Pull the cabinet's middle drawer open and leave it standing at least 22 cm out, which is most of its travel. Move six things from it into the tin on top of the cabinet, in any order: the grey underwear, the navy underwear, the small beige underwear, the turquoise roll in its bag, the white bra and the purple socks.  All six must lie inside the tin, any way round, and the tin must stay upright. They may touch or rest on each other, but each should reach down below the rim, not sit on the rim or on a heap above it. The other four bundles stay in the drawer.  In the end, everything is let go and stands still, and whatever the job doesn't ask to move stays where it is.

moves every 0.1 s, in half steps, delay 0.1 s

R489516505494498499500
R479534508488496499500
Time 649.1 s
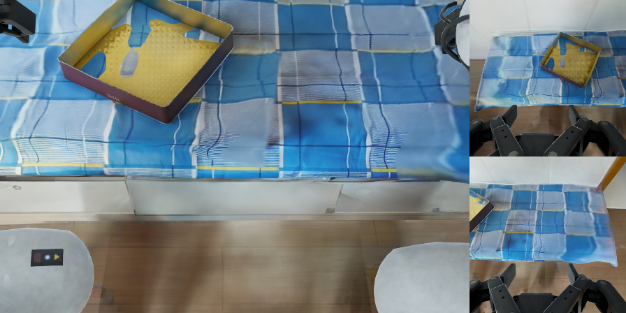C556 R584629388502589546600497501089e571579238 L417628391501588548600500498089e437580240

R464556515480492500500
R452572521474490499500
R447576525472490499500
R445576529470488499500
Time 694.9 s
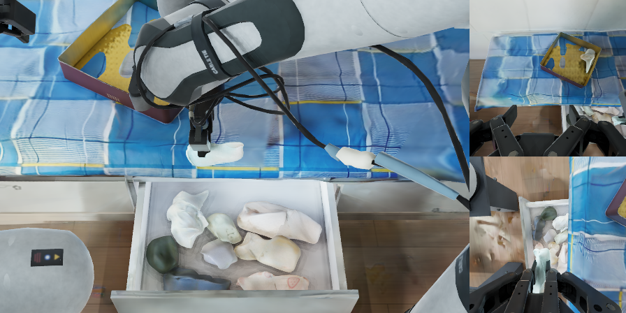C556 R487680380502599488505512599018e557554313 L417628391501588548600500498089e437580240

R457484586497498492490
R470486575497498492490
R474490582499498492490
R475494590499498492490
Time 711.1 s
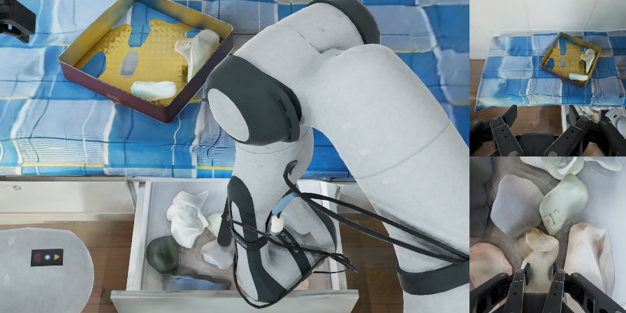C556 R518774375500599513520488597038e517607356 L417628391501588548600500498089e437580240

R511436493502492478490
R513414493503492474490
R508390497502492478490
R504374498504494484490
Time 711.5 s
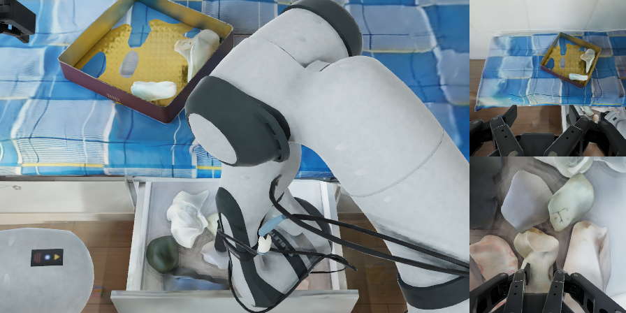C556 R519769373508599514514485598038e512602347 L417628391501588548600500498089e437580240

R504362498502498496490
R506354497501500506490
R508350497499500512490
R508344497497500514490
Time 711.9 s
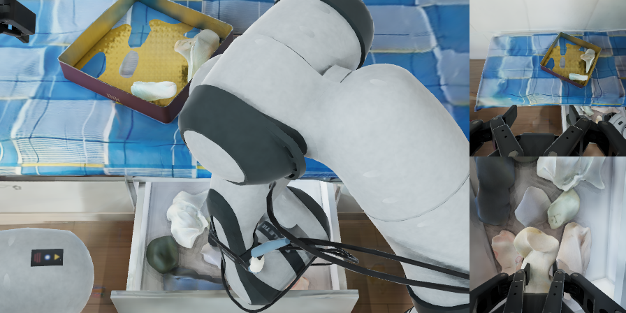C556 R518754372510598518511481598038e513588335 L417628391501588548600500498089e437580240

R506334501484498515490
R502322502473498513490
R500358504477498512490
R497348510474500516490
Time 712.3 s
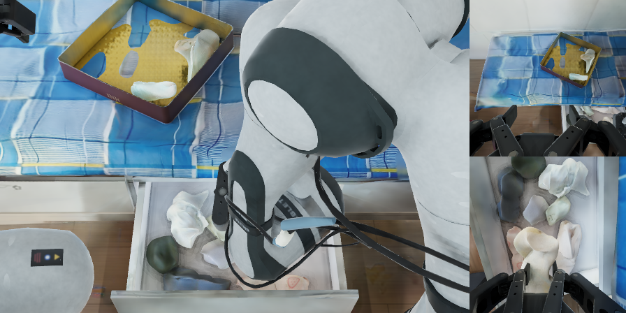C556 R518736372506599512512488599038e529570329 L417628391501588548600500498089e437580240

R500344504470498515490
R476340516475490514490
R450334535481482514490
R418346552493472511490
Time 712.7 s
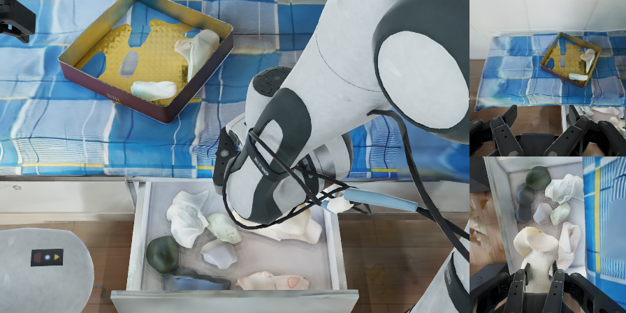C556 R516718373502600498511501599038e549557321 L417628391501588548600500498089e437580240

R397362562501466508490
R388380571508462505490
R382394575508460501490
R396414576508462501490
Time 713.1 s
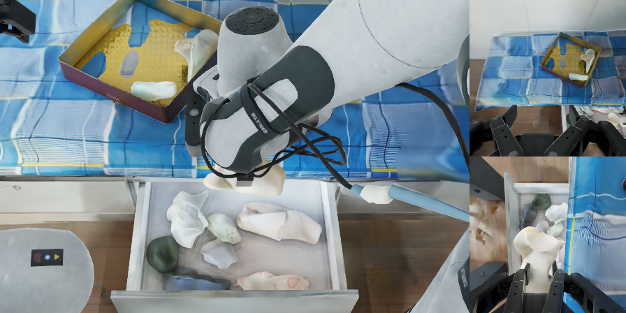C556 R502699380498600499496501600038e558554314 L417628391501588548600500498089e437580240

R412432580508466501490
R425446583508470499490
R447464569506476499490
R449470573506476499490
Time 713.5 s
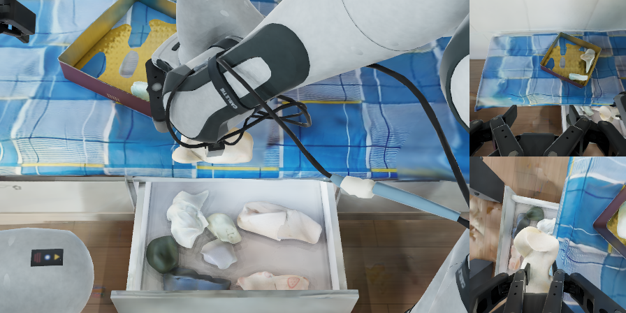C556 R487689391496600505480494598038e555555316 L417628391501588548600500498089e437580240

R448470579506474499490
R441468589508472499490
R450470575506478501490
R454476582506478501490
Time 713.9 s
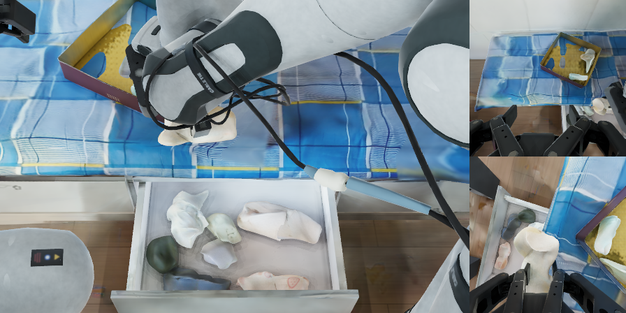C556 R481687399495600509470490595038e550556319 L417628391501588548600500498089e437580240

R453478588506476501490
R450478598508474501490
R457480586506478503490
R457484588506478503490
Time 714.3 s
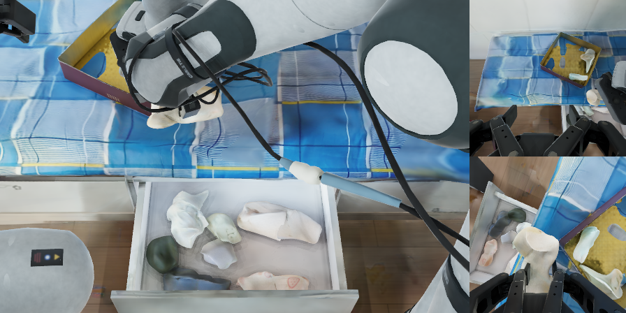C556 R475686409494599513460486591038e545559323 L417628391501588548600500498089e437580240

R455486594508478505490
R450486604507476507490
R455486590507480507490e477530550
R453488594507480507490
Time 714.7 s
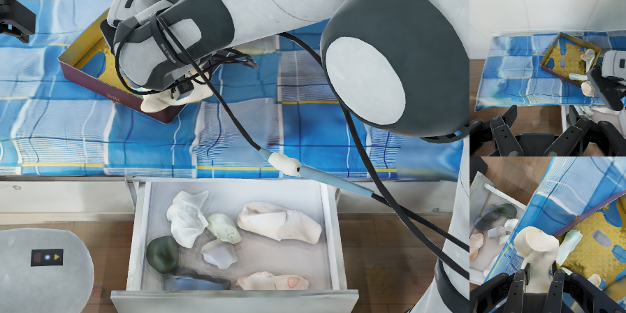C556 R470685419493598516451483586038e540563328 L417628391501588548600500498089e437580240

R450488600509478507490
R449486612513474507490
R456486598511478507490
R454488600511478507490
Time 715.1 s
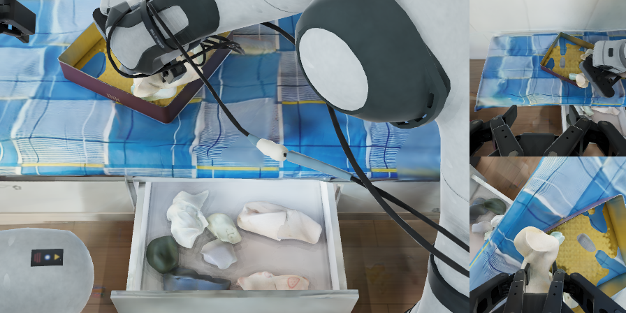C556 R465686430490598519443479580037e536567334 L417628391501588548600500498089e437580240

R452488604511478507490
R447486611513476509490
R454486596509480509490
R454486600509478509490
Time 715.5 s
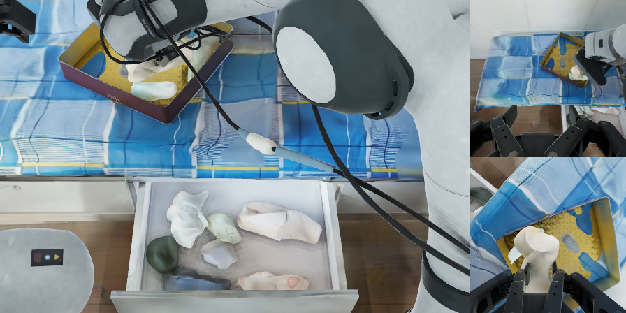C556 R459686441487596523436474572037e533573340 L417628391501588548600500498089e437580240

R450486604511476509490
R445484611511474511490
R452484596509480509490
R454486598509480509490
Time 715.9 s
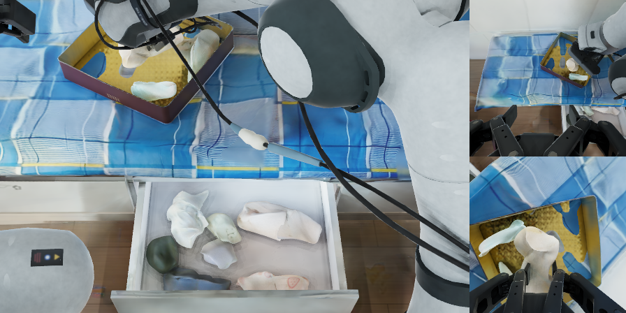C556 R454687452483595526429470564037e530579347 L417628391501588548600500498089e437580240

R452486602511478509490
R447484609511476509490
R457484594509480509490
R461486591507480509490
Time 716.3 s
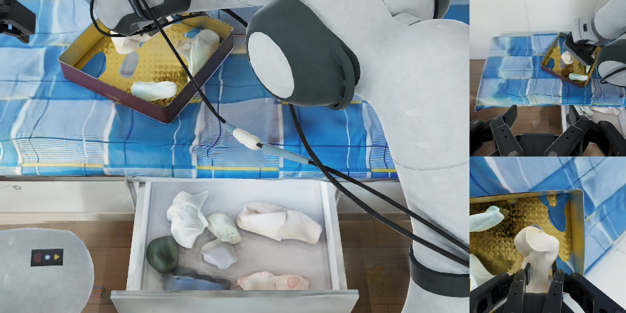C556 R448687463479593530424465555037e528588353 L417628391501588548600500498089e437580240

R464486583505482509490
R466484575503482506490
R471482568503484506490
R474482560501486506490
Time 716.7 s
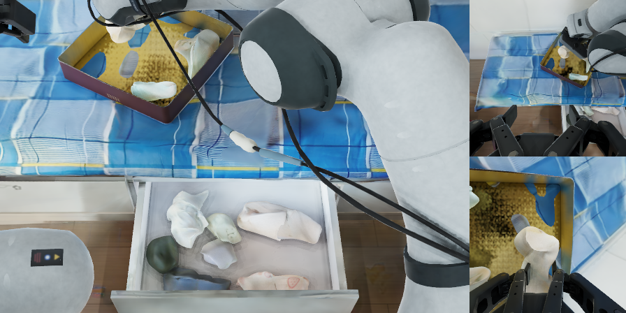C556 R444688473476592532421462548037e527596358 L417628391501588548600500498089e437580240

R479482552501488506490
R484484545501490506490
R486486539499492506490
R489488533499492506490
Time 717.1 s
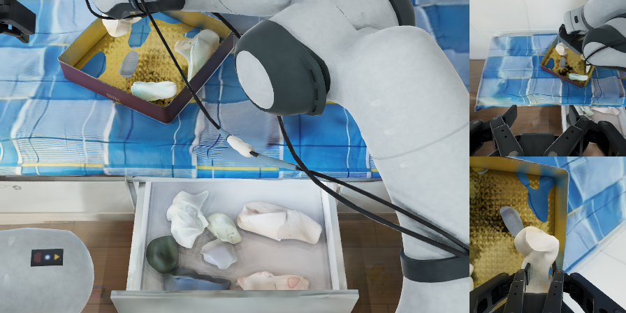C556 R441688478474591533419461544037e526603361 L417628391501588548600500498089e437580240

R491488533499492506490
R491490531499492506490
R495486528499492506490
R498482522497494506490
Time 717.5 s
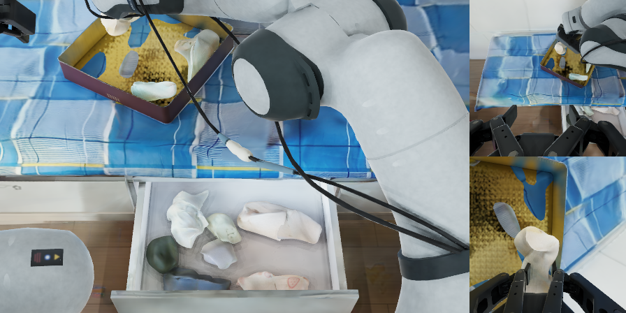C556 R440690480473590533419460542037e525608363 L417628391501588548600500498089e437580240

R500480518498494504490
R501476514498494504490
R501476512498496504490
R501478512498496504490
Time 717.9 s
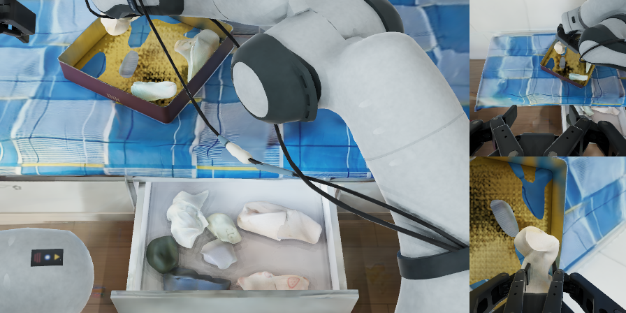C556 R439690482472590533418459541037e525610364 L417628391501588548600500498089e437580240

R503482510498496504490
R501488508
R500496504
hold
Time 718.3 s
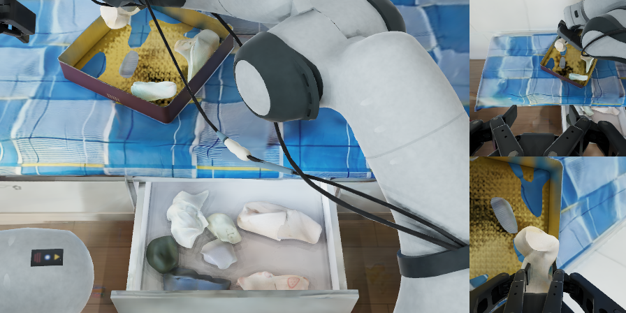C556 R440687483470590532418459540037e526610364 L417628391501588548600500498089e437580240

R496504498
R498502496
hold
hold
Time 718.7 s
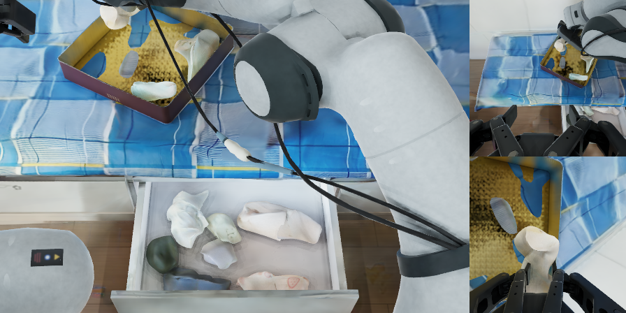C556 R439688483470590531418459540037e526611365 L417628391501588548600500498089e437580240

hold
R497498494500496498490
R493500489500490496490
R490500483503484494490
R486502479501480492490
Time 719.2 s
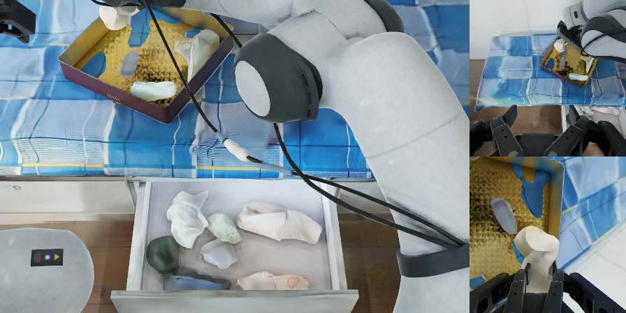C556 R438688482469590531417459538037e526611365 L417628391501588548600500498089e437580240

R486514477501480492490
R488524479501480492490
R495546487503486494490
R501568494503492494490
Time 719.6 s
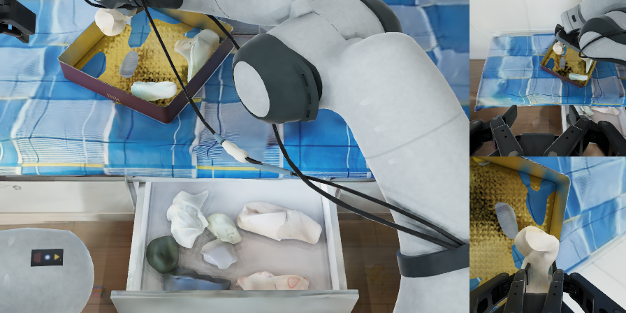C556 R436690479468591528413461529036e525612364 L417628391501588548600500498089e437580240

R504572498
R502568504
R499554510
R497542512506500501490
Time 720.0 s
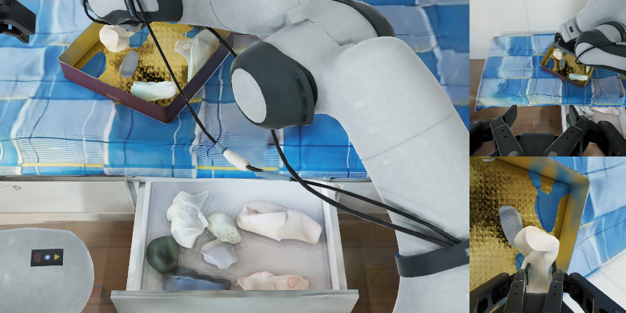C556 R437700477470592525411463528036e525615365 L417628391501588548600500498089e437580240

R495528514506500501490
R495518514506500501490
R495512514508500501490
R495510512506500501490
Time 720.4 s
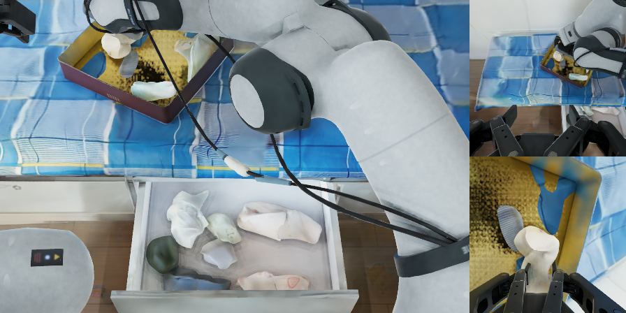C556 R437704477470592525411463528036e524618366 L417628391501588548600500498089e437580240

R497510510506500501490
R497510510506500501490
R497506510506500501521
R497504510506500501521
